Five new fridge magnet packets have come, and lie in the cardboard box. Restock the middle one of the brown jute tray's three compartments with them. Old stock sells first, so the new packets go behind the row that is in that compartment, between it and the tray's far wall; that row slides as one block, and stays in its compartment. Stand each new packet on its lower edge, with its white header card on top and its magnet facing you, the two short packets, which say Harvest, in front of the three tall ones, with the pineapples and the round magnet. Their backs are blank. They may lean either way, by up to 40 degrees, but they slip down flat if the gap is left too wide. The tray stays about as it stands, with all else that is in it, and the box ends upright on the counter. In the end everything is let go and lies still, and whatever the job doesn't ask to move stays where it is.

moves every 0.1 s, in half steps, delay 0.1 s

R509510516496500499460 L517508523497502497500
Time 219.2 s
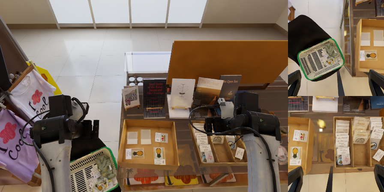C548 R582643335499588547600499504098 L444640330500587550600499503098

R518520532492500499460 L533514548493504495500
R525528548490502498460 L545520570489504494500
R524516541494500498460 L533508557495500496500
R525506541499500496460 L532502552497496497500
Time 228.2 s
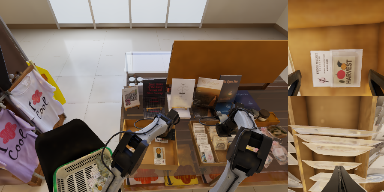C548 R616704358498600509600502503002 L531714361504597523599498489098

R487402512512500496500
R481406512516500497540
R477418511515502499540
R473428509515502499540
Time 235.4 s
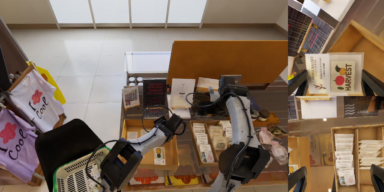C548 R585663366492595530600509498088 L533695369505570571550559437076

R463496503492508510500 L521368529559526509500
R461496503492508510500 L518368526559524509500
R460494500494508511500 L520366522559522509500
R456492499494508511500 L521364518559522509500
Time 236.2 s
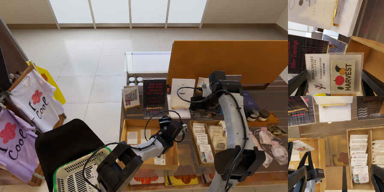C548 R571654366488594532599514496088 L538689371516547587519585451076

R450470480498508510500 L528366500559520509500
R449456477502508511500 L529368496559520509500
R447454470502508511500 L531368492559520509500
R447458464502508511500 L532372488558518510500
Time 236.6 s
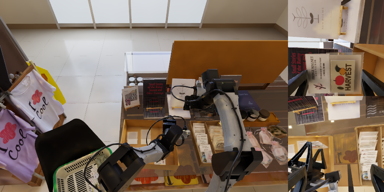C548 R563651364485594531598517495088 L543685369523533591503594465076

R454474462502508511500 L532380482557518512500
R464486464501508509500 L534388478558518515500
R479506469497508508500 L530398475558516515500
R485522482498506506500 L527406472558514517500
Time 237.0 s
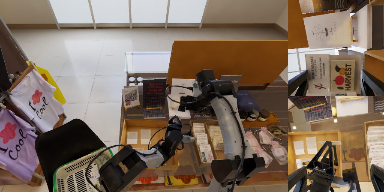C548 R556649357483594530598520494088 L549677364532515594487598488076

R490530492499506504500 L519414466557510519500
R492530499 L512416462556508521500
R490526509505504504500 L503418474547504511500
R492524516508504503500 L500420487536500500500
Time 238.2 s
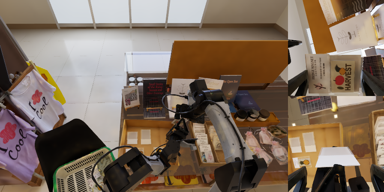C548 R553661356482595527598520492088 L551670359536495593475596515076

R498500512508504501500 L499474502504500495500
R497498509508504503500 L499476502
R500498506506502502500 L499476502
R500498506 L499480502
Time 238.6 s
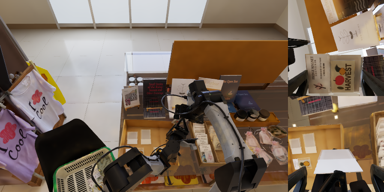C548 R553661357482594528597521492088 L551668358536494593476596516076

R500498506 L501488503
R501498504
L499504502
L499506502
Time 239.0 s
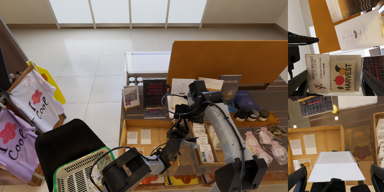C548 R553661358482594530597521492088 L551666359536492593477596517076

L500506500
L500506500
L500506500
L500506500
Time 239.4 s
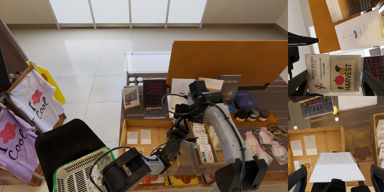C548 R553661358482593531597522492088 L551666359536492593477596517076

L503506499
L503506499
L500506500
L500506500
L500506500
L500506500
L500506500
L500506500
L500506500
L500506500
L500506500
L500506500
L500504500
R500500500500500500494 L500506500
R500500500500500500494 L500504500
R500500500500500500489 L500504500
R500500500500500500489 L500504500
R500500500500500500489 L500504500
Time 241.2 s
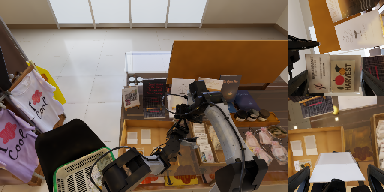C548 R553661358482593531597522492074 L551666359536492593477596517076

R500500500500500500489 L500504500
R500500500500500500489 L500504500
R500500500500500500489
R502500501499502497489
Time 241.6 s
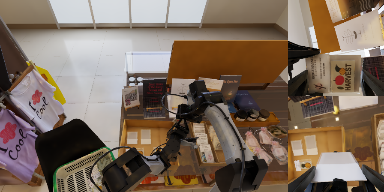C548 R552661358481593531597522492061 L551666358536492593477596517076

R502500501499502497489
R502500501499502497494
R504500501501502498494
R502500501501502498494 L500502500500500500519
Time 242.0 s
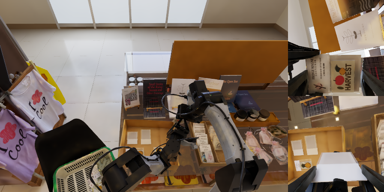C548 R552661358481593531597522492061 L551666358536492593477596517076

R502500501500500500504 L500502500500500500519
L500502500500500500512
hold
hold
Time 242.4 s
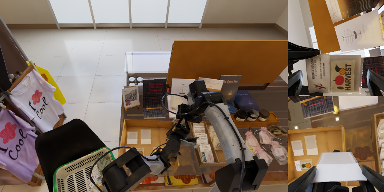C548 R552661358481593531597522492061 L551666358536492593477596517094

hold
R505488504 L489506472
R507476509 L476506444498500499500
R505476508 L476500449
R519480518497500497500 L476480485491496495500
R531494520491498495500 L473472526481492493500
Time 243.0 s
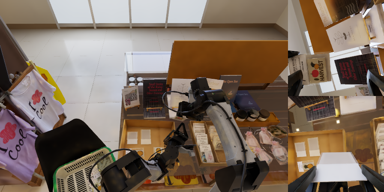C548 R553655359481592534597523492061 L549673352538499593472595513094

R551510529490496492500 L464488553467488497500
R564524530491494490500 L458500574458486499500
R571536526491492488500 L461510573453488500500
R571538528493490489500 L462518563451490501500
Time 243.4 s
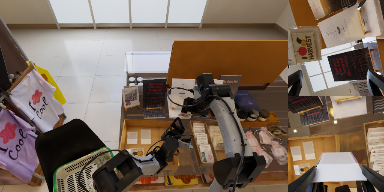C548 R563657364485594532598519489061 L542673364528517594471595491094

R566534528495488490500 L464526546448494502500
R566532530497488490500 L461526537448494502500
R563528531499488491500 L459520525449494500500
R560528533499488491500 L457514518449492499500
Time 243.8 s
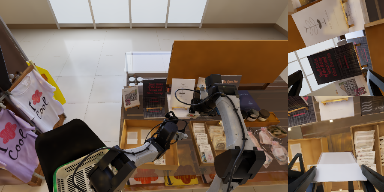C548 R573660366488595530598516490061 L536679371523538590468590470094

R560524535501488492500 L457512512451492499500
R558524534501488492500 L456510505451492499500
R558524534503488492500 L454514498451490499500
R556522533503488492500 L451520493449490499500
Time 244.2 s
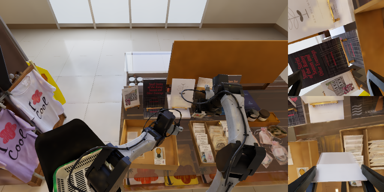C548 R582663369490595529599513492061 L529680374518557580470581450094

R555522535505488493500 L450526486449488500500
R557520538505488491500 L447532483446488502500
R559522536505488491500 L444540478444488503500
R558520538505488491500 L442548472441486504500
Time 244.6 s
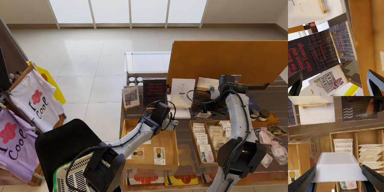C548 R590665371492595529599510495061 L522679375514571569474570433094

R561522537507488492500 L437550462439486503500
R564522536507490492500 L435546457439484503500
R566522535507490492500 L431540449437482503500
R565522537507490492500 L428534446437480503500
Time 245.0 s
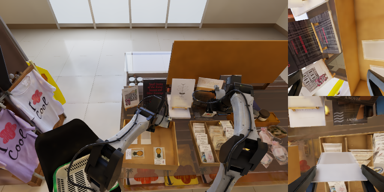C548 R599667373495595531600507497061 L512682373508586551480551417094

R565522537507488492500 L425530437435480502500
R566524535507488492500 L423528430434478501500
R561528531507488492500 L424524423434478499500
R557532529507490492500 L425522419434476499500
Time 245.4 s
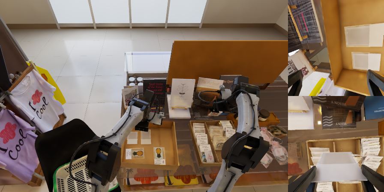C548 R610670376498594533600503499061 L500684368503596527491528404094

R544536527506490494500 L433546422439478499500
R531546526504490495500 L442568430443480498500
R520550520501492498500 L460572441454486498500
R513558516498492499500 L474588448462492499500
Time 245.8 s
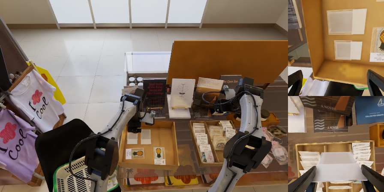C548 R613672377500594535600500501061 L491689363502599511499511401094

R512558515 L484596456470496500500
R510552512 L492586469477496498500
R511544510 L497574486484498496500
R511538510 L497560497491498497500
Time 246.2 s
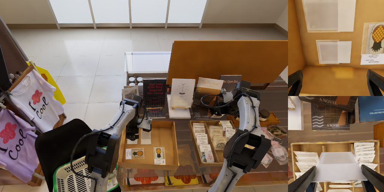C548 R614679378499594533600501502061 L489701359501600502501502400094

R510536508 L497556497491498497500
R509532505503496499500 L495558496491498497500
R509524505 L496558494489498496500
R511516506 L495554492488498498500
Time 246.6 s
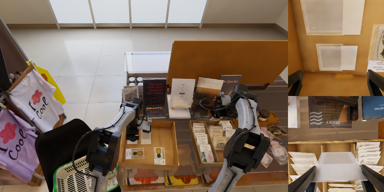C548 R614684377498595531600501502061 L489706361502600503501503400094

R511512506 L495546490488500498500
R509504505505498498500 L497536486488500498500
R507502505505498498500 L495534485488500498500
R508504503 L493536485488500498500
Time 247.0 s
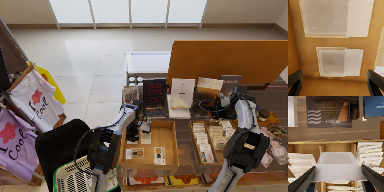C548 R614686377498595531600501502061 L489709362502600504502504400094

R506506500 L494542483485500499500
R506506500 L494544483485500499500
R508498503505496498500 L494540481485500499500
R509494505505496498500 L494532481486500497500
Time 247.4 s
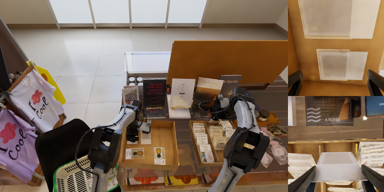C548 R614689377498595530600502502061 L489712363502600504502504400094

R509490505506496496500 L495526479488500498500
R509490505506498496500 L495524479488500498500
R509490505506498496500 L496522477485502499500
R509490505505498498500 L495520479485502499500
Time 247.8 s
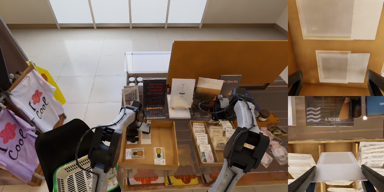C548 R614688377498595531600501502061 L489713362502600503502503400094

R508490503505498498500 L495518479487502500500
R506492502 L496510482489500500500
R502492501 L497502484492500499500
R497494501 L497500486494500500500
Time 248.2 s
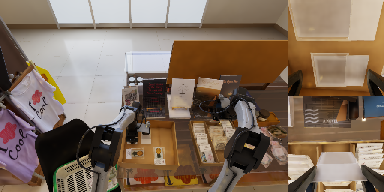C548 R615688377499595532600500503061 L489715361503600500502500400094

R496496499 L497502490
L498500495
R496504499
R498504499
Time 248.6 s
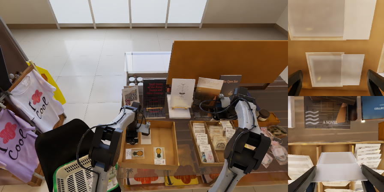C548 R615687377499594533600500503061 L488715360503600498502498400094

hold
hold
R498514499 L498506499
R496524499497500503500 L496510501500502500500
R496532499494500504500 L496518501
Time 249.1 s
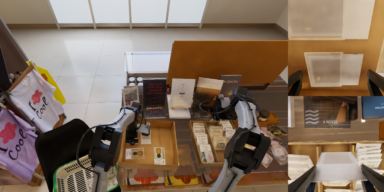C548 R615689377499595532600500503061 L488715359503600497502497400094

R499532502 L498524506
R498544506494500504500 L502520507
R498556506492500504500 L503514514507500498500
R500560506492500504500 L505508517507500498500
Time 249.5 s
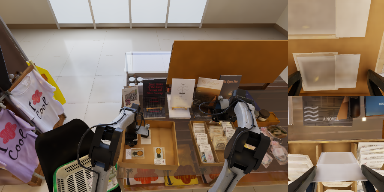C548 R615691377499595532600500503061 L487717358502600495502495400094

R498570506492500504500 L505508517507500498500
R499572504492500504500 L505508517507500498500
R499570504492500504500 L505508517507500498500
R500562506492500504500 L505508517507500498500
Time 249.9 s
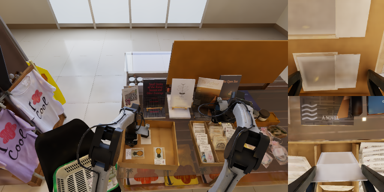C548 R615695376499595532600500503061 L487717358502600495502495400094

R500556506492500504500 L505508517507500498500
R498552506492500504500 L505508517507500498500
R497550501490500505500 L505508517507500498500
R496550501490500505514 L505508517507500498494
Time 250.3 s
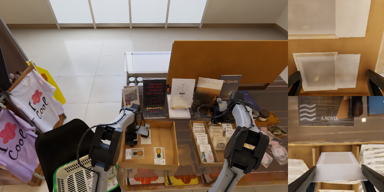C548 R615696377499595532600500503063 L487717358502600495502495400093

R496548501490500505512 L505508517507500498494
R496546501490500505508 L505508515507500498489
R496540499492500504500 L504508512504500499489
R498524499 L502506507504500499489
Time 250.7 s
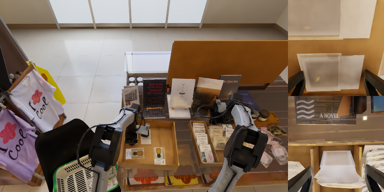C548 R615701377497596529600502503072 L487718360503600498502498400080

R500506500 L502506501502500501489
L502506501500500500489
L502506501500500500494
L502504501500500500494
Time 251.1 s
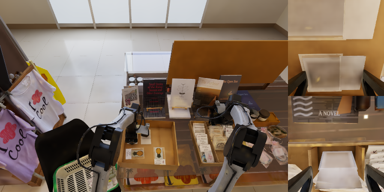C548 R615702377497596529600502503072 L487718360503600498502498400078

R499468496504500501500 L509466505502500501494
R500436494510500502500 L516428510502500501504
R483402488517498500500 L521390512
R468370484522494497500 L521362508504500499500
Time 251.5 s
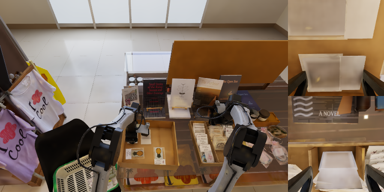C548 R615701377497595530600502503072 L488713363504600500502500400078

R437350473528486493500 L523356485
R411352463529480491500 L522354463496498499500
R398382459522476491500 L535366457495492492500
R402406460520474492500 L546382455493488485500
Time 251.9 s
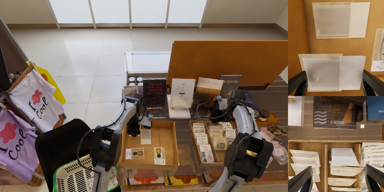C548 R605681373499591542600497509072 L492698364505600501501501400078

R419424460518478492500 L556396452492486480500
R428430457518480492516 L567414456491484478500
R430424459522478491516 L572428460490482475500
R432418460525478490508 L575442463489480472500
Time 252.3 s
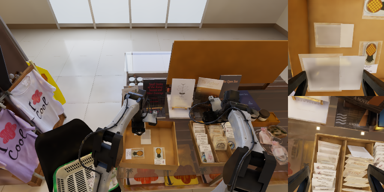C548 R591674366496588546598493521088 L503690360515599497506496400078

R433420456528478489500 L575450463485480471500
R434424453529478489500 L576456466482480472500
R435430451528478489500 L579458469482482472500
R438434448529478489500 L581462466480482474500
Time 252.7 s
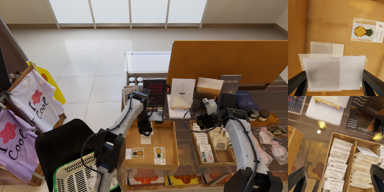C548 R582667359494585553595489529088 L512688358526596493512489401078

R439438446532478488500 L578464462477482475500
R442442443532480488500 L576460462475482474500
R445444440534480489500 L576456462475482474500
R450448439534480489500 L574454461475484474500
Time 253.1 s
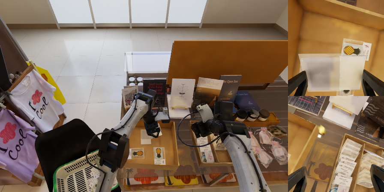C548 R571662349489579560591483539088 L522687354537592486517478404078

R455454437533480491500 L575454459475484476500
R456460435535478491500 L575452457473484475500
R458466434537478492500 L576450455470484476500
R461472437537478492500 L571450458470486476500
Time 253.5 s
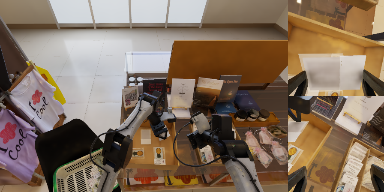C548 R562661335481571568584475548088 L533685350549585478520465409078

R463476438539478493500 L571446456468486476500
R465482438541478494500 L573444452464486476500
R472484447538480495500 L564444453467488479500
R485500484533488497500 L565442451467490479500
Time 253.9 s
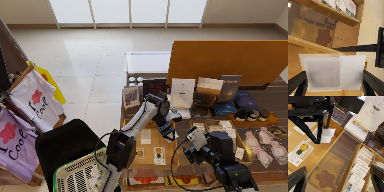C548 R555662324473561574577467555088 L543682345557576470521451415078

R494512517526494499500 L559442449466492481500
R495522532522496499500 L557442455466492481500
R496500528522496499500 L542450462473494486500
R495480532523498500500 L524456470483494489500
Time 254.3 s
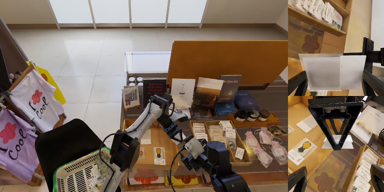C548 R555670326473560575575465556088 L550680341563568463520440423078

R493474536523498502500 L513460477488496493500
R493482536519498501500 L509462482491498495500
R494484528517498500500 L508460484496500494500
R494480523516498502500 L508462484496500494500
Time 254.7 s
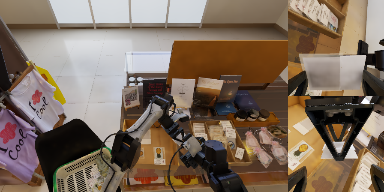C548 R554672329472559576575464555088 L550679341564567462521438425078

R494478523516500502500 L505466485
R495480526515500501500 L505474487
R495484526513500500500 L501478492
R496484524515500501500 L499484497
